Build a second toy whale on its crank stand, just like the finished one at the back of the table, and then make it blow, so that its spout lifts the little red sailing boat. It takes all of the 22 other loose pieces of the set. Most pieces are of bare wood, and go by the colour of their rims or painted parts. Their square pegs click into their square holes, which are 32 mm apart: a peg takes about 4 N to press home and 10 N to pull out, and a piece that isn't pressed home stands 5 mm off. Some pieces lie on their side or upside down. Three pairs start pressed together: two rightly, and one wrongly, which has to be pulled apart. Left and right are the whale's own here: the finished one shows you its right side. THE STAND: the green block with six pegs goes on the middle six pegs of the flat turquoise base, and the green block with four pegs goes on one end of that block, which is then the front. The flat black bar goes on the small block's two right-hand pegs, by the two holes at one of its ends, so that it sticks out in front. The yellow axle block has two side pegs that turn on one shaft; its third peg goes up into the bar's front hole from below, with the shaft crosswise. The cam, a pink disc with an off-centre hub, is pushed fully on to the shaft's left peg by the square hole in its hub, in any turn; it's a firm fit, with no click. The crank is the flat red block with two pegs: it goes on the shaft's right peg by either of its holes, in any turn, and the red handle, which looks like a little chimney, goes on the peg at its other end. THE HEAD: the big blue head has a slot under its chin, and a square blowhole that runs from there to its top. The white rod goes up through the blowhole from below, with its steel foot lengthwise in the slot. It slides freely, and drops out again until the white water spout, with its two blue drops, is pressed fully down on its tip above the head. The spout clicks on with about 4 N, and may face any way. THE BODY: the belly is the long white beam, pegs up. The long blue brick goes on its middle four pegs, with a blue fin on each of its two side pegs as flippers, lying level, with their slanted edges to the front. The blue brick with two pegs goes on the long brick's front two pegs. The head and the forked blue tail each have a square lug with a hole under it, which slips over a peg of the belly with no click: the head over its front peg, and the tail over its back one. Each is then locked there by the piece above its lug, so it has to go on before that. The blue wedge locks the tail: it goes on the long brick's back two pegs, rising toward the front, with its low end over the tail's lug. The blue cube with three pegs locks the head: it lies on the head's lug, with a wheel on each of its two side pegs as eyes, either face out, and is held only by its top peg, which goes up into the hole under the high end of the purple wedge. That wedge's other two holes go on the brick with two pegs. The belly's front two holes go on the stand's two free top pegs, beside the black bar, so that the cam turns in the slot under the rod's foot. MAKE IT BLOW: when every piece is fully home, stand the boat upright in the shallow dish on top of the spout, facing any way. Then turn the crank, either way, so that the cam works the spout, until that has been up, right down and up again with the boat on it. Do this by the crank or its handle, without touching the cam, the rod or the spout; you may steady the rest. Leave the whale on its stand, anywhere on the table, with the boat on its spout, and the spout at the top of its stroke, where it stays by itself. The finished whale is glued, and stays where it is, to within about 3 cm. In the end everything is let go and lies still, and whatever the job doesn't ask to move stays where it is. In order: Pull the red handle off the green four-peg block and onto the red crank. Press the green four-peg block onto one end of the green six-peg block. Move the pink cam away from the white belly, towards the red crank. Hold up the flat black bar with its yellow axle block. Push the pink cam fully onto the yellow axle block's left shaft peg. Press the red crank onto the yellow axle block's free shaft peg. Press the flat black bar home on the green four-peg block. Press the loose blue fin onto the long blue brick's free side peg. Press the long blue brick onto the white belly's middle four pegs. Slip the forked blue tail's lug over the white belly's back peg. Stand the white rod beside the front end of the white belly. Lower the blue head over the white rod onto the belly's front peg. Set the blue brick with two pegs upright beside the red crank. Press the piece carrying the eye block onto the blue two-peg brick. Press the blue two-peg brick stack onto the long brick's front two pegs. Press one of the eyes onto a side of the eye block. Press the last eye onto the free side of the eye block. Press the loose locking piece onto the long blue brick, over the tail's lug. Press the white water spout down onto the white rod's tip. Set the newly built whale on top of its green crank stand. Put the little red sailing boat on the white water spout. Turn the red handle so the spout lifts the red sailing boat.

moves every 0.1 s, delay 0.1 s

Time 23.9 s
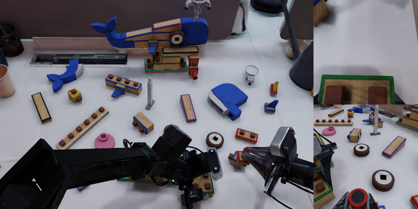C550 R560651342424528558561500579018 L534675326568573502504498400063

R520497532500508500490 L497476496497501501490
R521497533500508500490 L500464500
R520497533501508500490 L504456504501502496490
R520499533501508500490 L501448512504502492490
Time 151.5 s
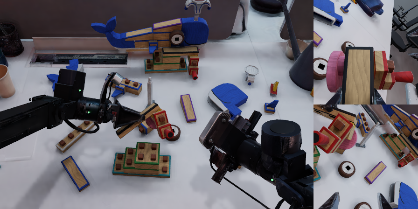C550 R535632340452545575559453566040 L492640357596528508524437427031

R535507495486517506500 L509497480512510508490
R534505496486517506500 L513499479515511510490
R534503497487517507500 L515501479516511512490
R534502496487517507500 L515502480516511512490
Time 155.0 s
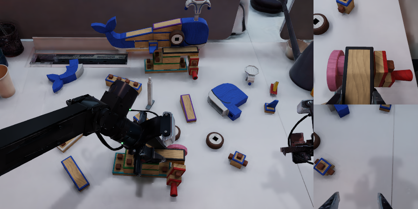C550 R585638336495582557600500509040 L507652336571570496495500400031

L500500501
hold
L500501500
L500502500
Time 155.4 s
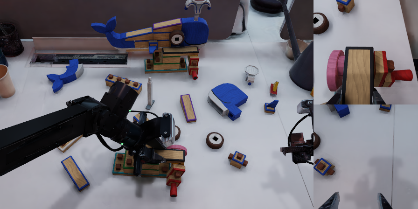C550 R585638336495582557600500509040 L507653336571570497495501400031

L500503500
L500503500
L500504500
L501504500
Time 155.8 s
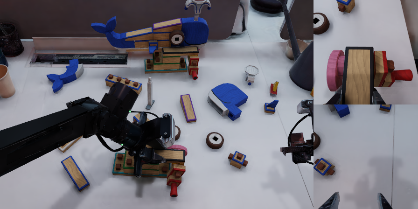C550 R585638336495582557600500509040 L507654336571570497495501400031

L500503500
hold
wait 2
L496513497497499503490
L492526495495498507490
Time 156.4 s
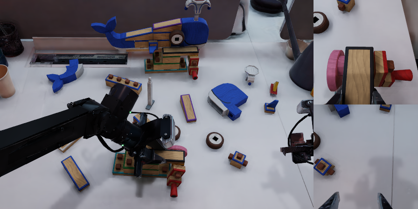C550 R585638336495582557600500509040 L507654337572570497495502400031

L488534492494498510490
L483541490492497513490
L484538491493497513490
L484537491493497514490
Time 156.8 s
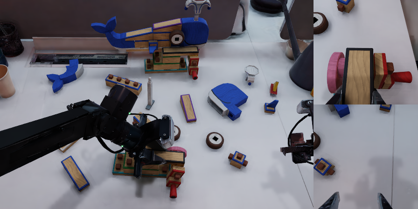C550 R585638336495582557600500509040 L507655336573568496494500400031

L484536492494497515490
L492516497499498508490
L501496502503499502490
L500499501502499503490
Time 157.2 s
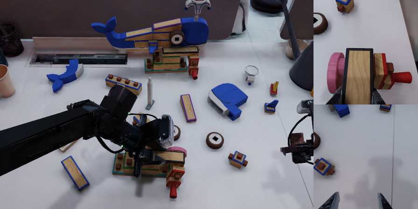C550 R585638336495582557600500509040 L507655336573568496494500400031

L499502500501499503490
L498502500
L498502500
L498502500
L498502500
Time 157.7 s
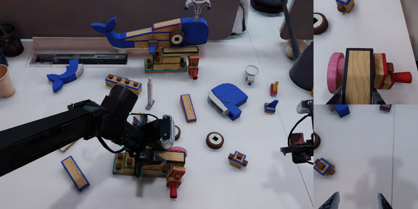C550 R585638336495582557600500509040 L508655336573569497494501400031

L498502500
L498502500
L498502500
L498502500
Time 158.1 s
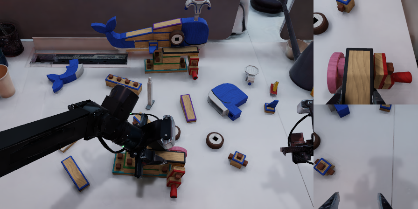C550 R585638336495582557600500509040 L508655336572569497495502400031

L498502500
L498502500
L499502500
L499502500500500501540
L499501500500500501540
L502498499499501498540
